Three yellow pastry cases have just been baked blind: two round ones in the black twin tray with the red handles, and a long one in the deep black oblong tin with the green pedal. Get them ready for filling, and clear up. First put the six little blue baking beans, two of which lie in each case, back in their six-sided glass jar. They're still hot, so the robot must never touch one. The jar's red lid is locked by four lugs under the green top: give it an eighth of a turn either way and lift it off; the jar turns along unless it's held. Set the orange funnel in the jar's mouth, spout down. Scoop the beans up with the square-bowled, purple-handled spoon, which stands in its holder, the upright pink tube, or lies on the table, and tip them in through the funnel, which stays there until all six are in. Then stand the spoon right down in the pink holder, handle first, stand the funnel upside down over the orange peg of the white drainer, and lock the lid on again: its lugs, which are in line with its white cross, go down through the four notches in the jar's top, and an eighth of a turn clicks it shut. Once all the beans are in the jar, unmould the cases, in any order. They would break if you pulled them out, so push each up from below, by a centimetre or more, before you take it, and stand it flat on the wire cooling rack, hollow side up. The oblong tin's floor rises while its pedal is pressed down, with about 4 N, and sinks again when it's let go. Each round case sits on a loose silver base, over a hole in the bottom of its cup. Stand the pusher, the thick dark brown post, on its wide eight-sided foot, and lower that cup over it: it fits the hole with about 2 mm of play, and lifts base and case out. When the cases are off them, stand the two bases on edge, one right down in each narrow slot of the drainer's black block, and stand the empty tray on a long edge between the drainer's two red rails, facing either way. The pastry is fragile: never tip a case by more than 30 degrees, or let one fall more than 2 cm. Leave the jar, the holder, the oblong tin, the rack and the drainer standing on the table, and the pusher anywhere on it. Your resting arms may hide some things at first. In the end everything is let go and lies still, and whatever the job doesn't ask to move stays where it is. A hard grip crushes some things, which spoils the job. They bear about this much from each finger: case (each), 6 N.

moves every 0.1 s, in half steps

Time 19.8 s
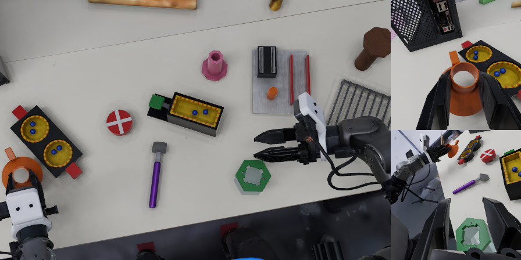C574 R524707302403525496512560579032e585687263 L423718294469523592593527524029e457710211

R455468525417512512500 L602466518532548560490
R455488525419512512500 L603476514530546560490
R457502525419512512500 L604482510528546560490
R464520522433510511500 L604488508528546558490
R470530519446508509500 L605490506528546558490
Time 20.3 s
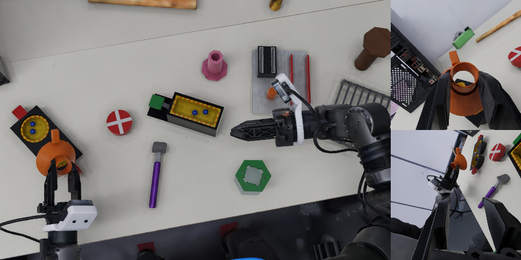C574 R515706307401514494511593535032e576689274 L443712297499493600577564506029e459710209

R484522509469504505500 L605492506528546558490
R491510505485502503500 L605494504526546557490
R498496500 L603498502526546557490
R496492499 L601498502527544555490
R494492499 L599502501525544555490
